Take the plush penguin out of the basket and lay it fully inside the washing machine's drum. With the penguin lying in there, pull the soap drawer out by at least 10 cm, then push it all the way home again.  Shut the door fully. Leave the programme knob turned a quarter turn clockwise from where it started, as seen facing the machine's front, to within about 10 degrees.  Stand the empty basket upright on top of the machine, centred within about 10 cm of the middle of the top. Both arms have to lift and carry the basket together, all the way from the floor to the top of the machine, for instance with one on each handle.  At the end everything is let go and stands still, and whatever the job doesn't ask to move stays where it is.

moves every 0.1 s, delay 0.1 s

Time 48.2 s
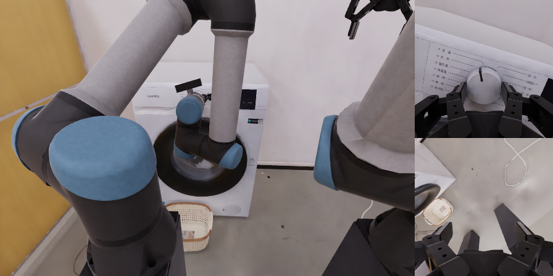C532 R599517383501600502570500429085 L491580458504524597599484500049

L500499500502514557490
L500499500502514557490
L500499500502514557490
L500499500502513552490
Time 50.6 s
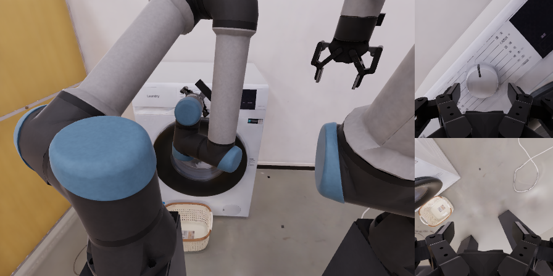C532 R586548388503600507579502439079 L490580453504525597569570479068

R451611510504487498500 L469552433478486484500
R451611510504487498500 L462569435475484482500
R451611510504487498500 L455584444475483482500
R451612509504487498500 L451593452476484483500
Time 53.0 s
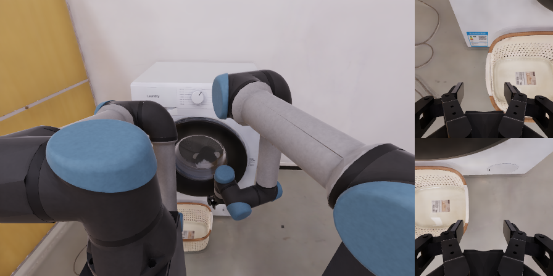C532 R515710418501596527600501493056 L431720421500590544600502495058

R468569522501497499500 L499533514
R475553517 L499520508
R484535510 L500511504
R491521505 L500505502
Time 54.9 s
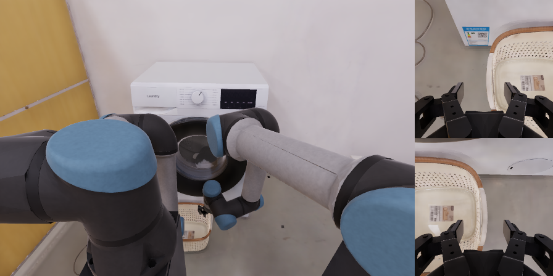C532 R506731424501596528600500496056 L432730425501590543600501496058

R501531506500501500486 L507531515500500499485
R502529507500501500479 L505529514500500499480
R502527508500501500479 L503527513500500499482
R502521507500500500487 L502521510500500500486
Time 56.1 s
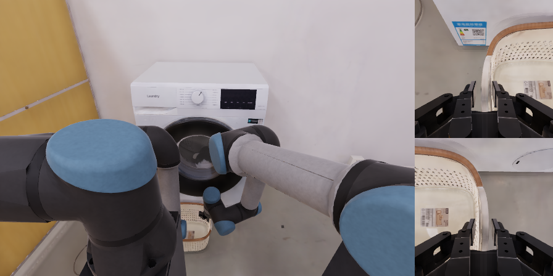C532 R506742426501596528600500495024 L434741430502590543600500496024

hold
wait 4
R500500500500500500493 L500500500500500500493
R500500500500500500493 L500499500500500500493
R500499499500500500487 L500499500500500500487
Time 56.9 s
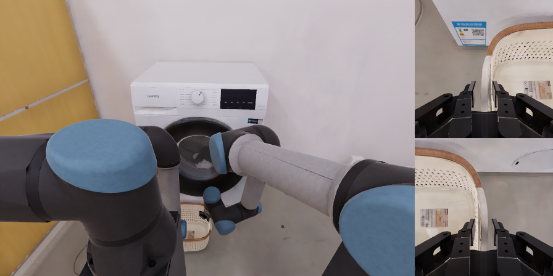C532 R506742427501596528600500495024 L434741430502590543600500496024

R500499499500500500487 L500499500500500500487
R500499499500500500487 L500499500500500500486
R500499500500500500489 L500499500500500500488
R499498501500500500488 L500499501500500500487
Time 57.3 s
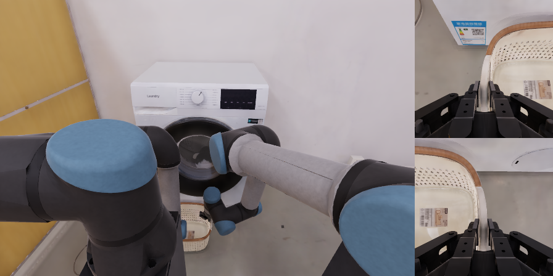C532 R506742426501596527600500495011 L434742430502590543600500496012

R500498501500500500489 L499499501500500500488
R499498501500500500489 L499499501500500500488
R500499501500500500489 L499499501500500500488
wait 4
R500497498 L500497498
R500494496 L500494496
R499485490 L500485490
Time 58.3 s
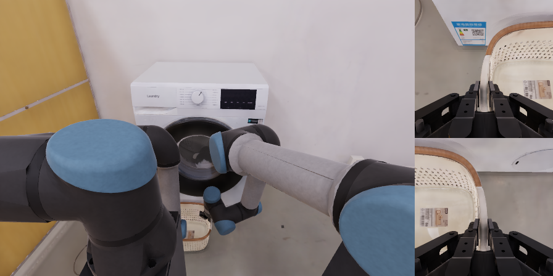C532 R506741426501596527600500495011 L434741430502590543600500496012

R499477485 L499477484
R499464476 L499463476
R499453469 L499452470
R499438465 L500438465
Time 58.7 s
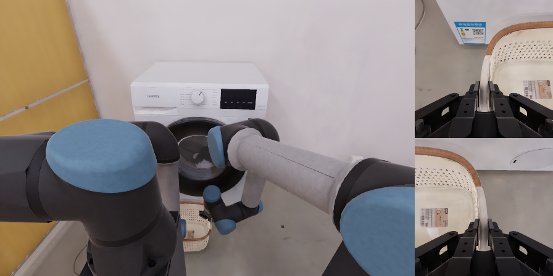C532 R506736423501596527600500495011 L434736427502590543600500496012

R500426462 L500426463
R501414466 L502414467
R503405471 L503405472
R504398478 L505398479
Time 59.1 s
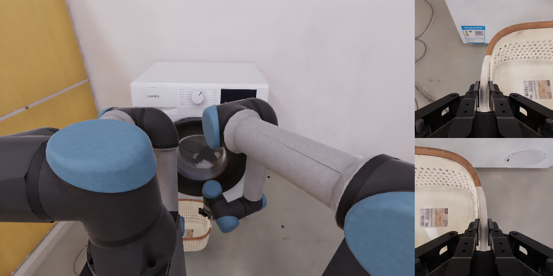C532 R506717414501596527600500495011 L434717418502590543600500496012

R505393483 L506393484
R506391487 L507390488
R507390489 L507389490
R507389490 L508388492
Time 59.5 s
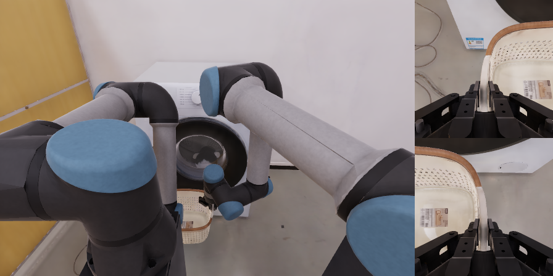C532 R507694411501596527600500495011 L435694414502590543600500496012

R507389491 L508388492
R508389491 L508388493
R508389491 L508388493
R508389492 L509388493
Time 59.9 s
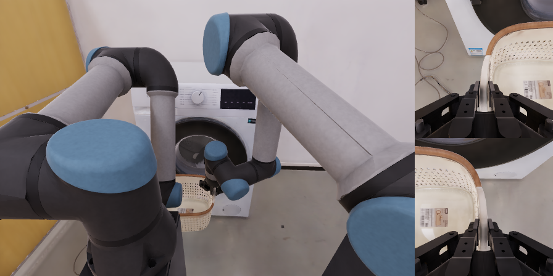C532 R509667409501596527600500495011 L436667413502590543600500496012

R508389492 L509389493
R508389494 L509389495
R508389495 L509389496
R508390497 L509389497
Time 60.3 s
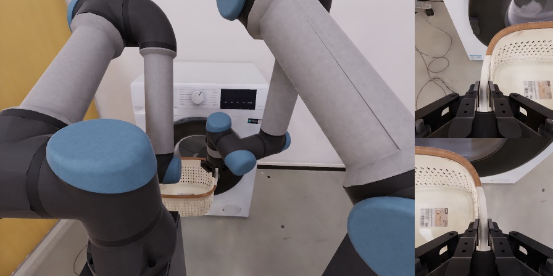C532 R511637408502596527600500495011 L438637412502590543600500496012

R508390498 L509389498
R508390499 L509390500
R508390501 L509390501
R508390503 L509390503
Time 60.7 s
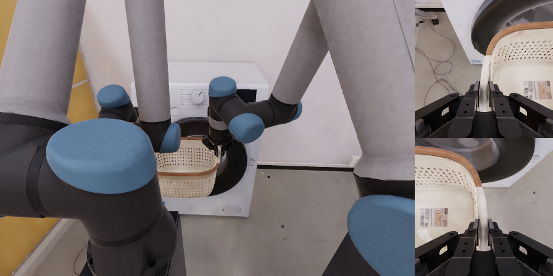C532 R512610408502596528600500495011 L440610412501590543600500496012

R508390504 L509390505
R508389506 L509390507
R508389508 L509389508
R508388510 L509388510
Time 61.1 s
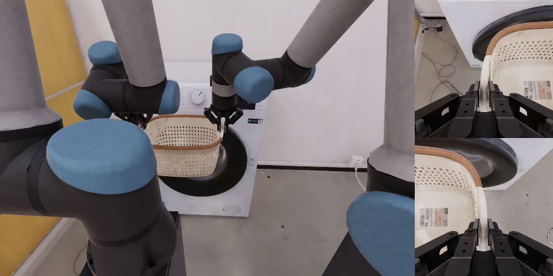C532 R514587409502596527600500495011 L442587413502590543600500496012

R508388510 L508387511
R508387511 L508387511
R508387511 L508386511
R508387513 L509386513
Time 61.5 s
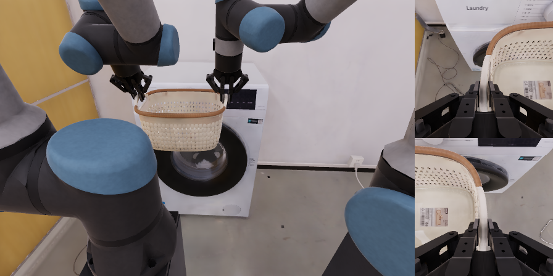C532 R516557412502596527600500495011 L444557416502590543600500496012

R508388514 L509386514
R509392525 L510391526
R510396536 L511395537
R512413556 L513412557
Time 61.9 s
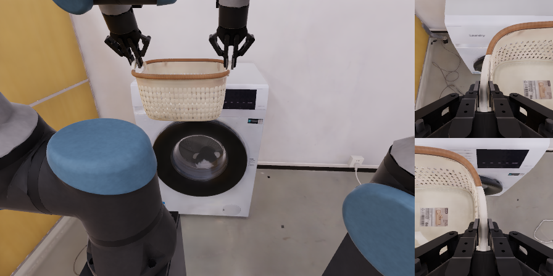C532 R518534415502596527600500495011 L446534419502590543600500496012

R514428573 L514428574
R515452589 L515452590
R515472599 L515472601
R515488606 L515487607
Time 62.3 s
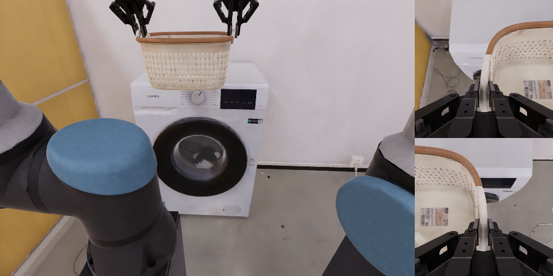C532 R522514434501596527600500495011 L449514438502590543600500496012

R515498610 L515497611
R515504611 L515503612
R516506612 L515506613
R516508613 L515507614
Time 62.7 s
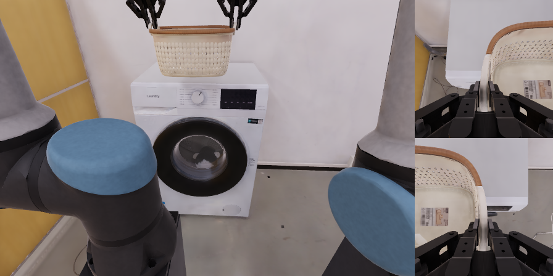C532 R525513460501596528600500495011 L453513464502590543600500496012

R516509613 L515508614
R516509613 L515509614
R516510612 L515509613
R515518602 L514517603
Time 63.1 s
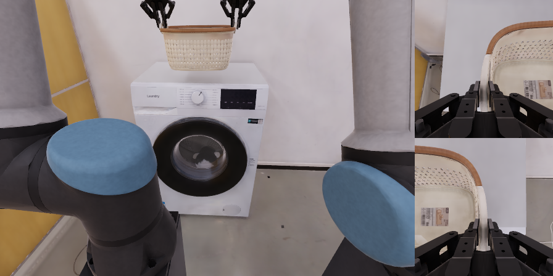C532 R529514483501596528600500495011 L456514488502590543600500495012

R513527592 L513526593
R510535568 L510534569
R508540547 L507539548
R505538528 L504537529
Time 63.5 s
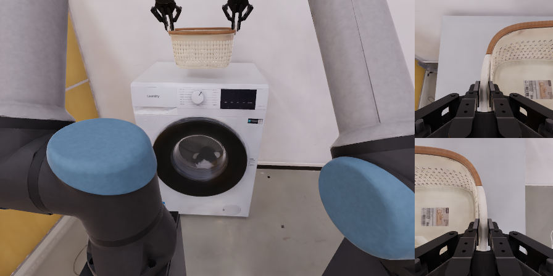C532 R532518505501596528600500495011 L460519509502590543600500495012

R504534516 L503533517
R503527509 L502525510
R502522505 L501519506
R502516503 L501514503
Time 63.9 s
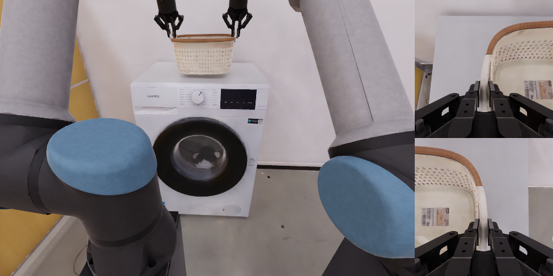C532 R533525510501596528600500495011 L460526514502590543600500495012

R502513502 L501511502
R502510502 L501508502
R502508502 L501506502
R502507502 L501505502
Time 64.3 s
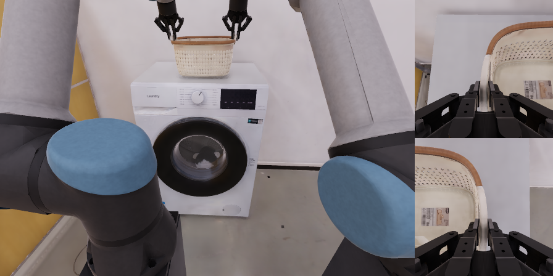C532 R533527510501596528600500495011 L460528515502590543600500495012

R502507502 L501505502
R501507502 L500505502
R501507502 L500505502
R501506502500500500524 L500505502500500500522
R502506502500500500524 L500504502500500500522
R502505501500500500524 L501504501500500500522
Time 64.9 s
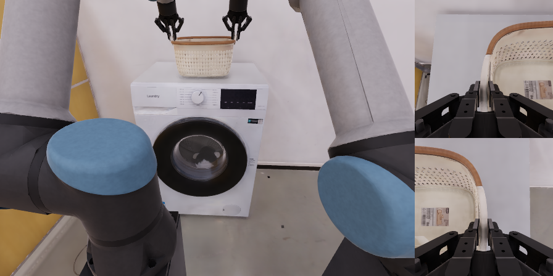C532 R533528510501596528600500495011 L460528515502590543600500495012

R501504501499500500524 L500503501500500500522
R501498498499500500520 L500498497500500500523
R500492496500500500506 L501493493500500500508
R500477488500500500518 L500479483500500500519
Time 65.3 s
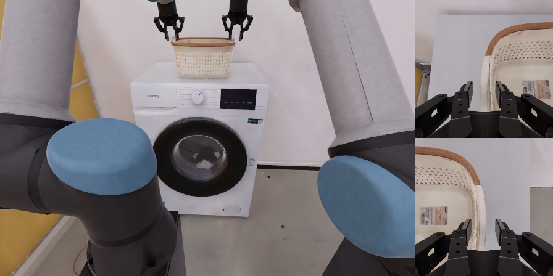C532 R533528510501596527600500495034 L460528515502590543600500496034

R499462480500500500518 L500464473500500500519
R499449463500500500532 L500451454500500500533
R497441448500500500532 L500443438500500500531
R496443437500500500532 L500446428500500500534
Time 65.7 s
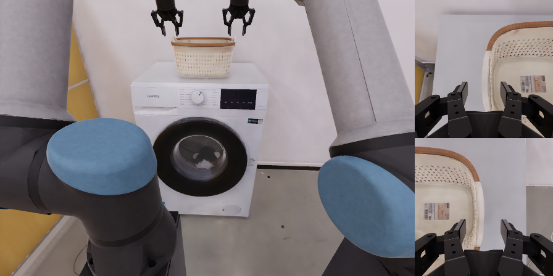C532 R533521506501596527600500495051 L460522509502590543600500496050

R496448431500500500529 L500451424500500500528
R496460440500500500521 L501463435500500500523
R496470450500500500515 L501472447500500500515
R496480467501500500506 L502482464500501500508
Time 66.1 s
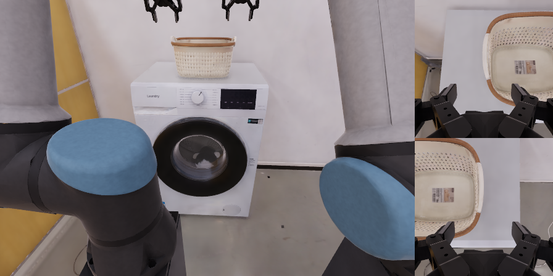C532 R533509491502596527600500495080 L459510493501590544600500496079

R497487480 L502489478
R497492489 L502493488
R497495494 L502496493
R497497497 L503497496
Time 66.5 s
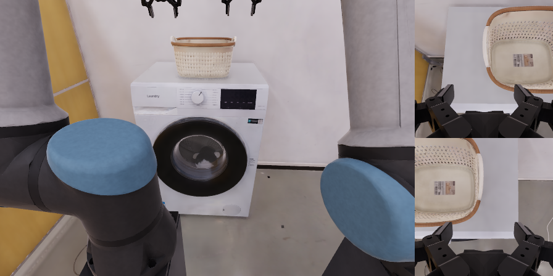C532 R532505485502596527600500495085 L459507486501590544600501496085

R497497498 L503498497
R498498499 L503498498
L502499499
hold
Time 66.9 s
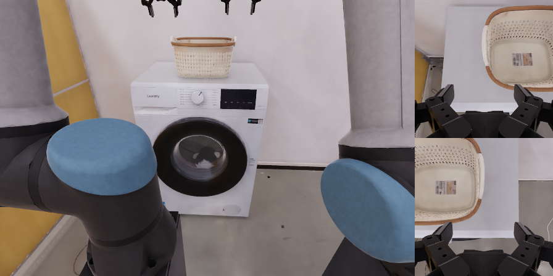C532 R532505484502596528600500495085 L459506485502590544600500495085

hold
hold
hold
hold
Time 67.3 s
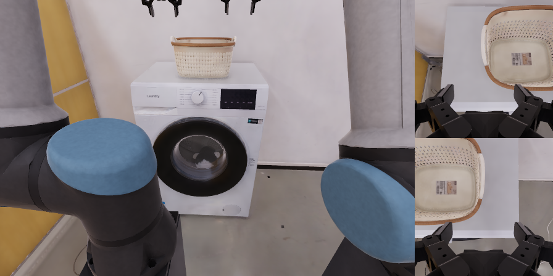C532 R532505484501596528600500495085 L459506485502590543600500495085

hold
hold
hold
hold
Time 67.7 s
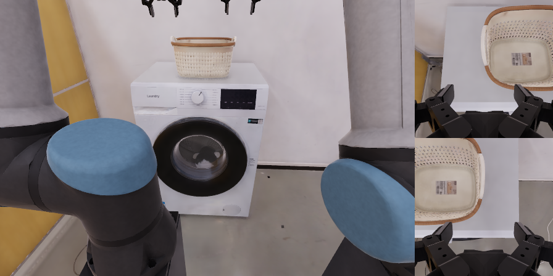C532 R532505484501596528600500495085 L459506485502590543600500495085

hold
hold
hold
hold
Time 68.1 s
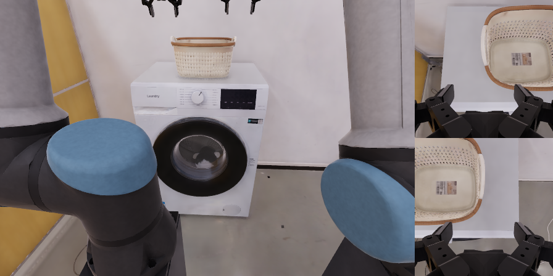C532 R532504484501596528600500495085 L459506485502590543600500495085

done
